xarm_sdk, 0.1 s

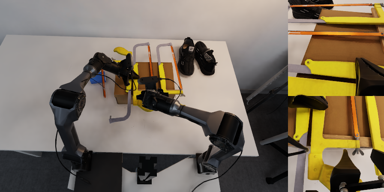R 282 -35 166, 54 -9 -84, 6 -99 14, 49. L 393 47 149, 9 -74 -66, -99 -12 0, 0. Camera -105 16 886, 46 -1 -89, 2 -100 2
right.set_servo_cartesian([282.2, -35.1, 165.6, 170.7, -32.2, 8.2])
right.set_gripper_position(420)
left.set_servo_cartesian([392.8, 46.8, 148.6, -179.8, -48.5, -83.2])
left.set_gripper_position(0)

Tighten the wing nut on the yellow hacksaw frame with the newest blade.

right.set_servo_cartesian([282.2, -35.9, 165.8, 170.8, -32.1, 8.0])
right.set_gripper_position(419)
left.set_servo_cartesian([392.6, 46.9, 148.8, -179.7, -48.5, -83.3])
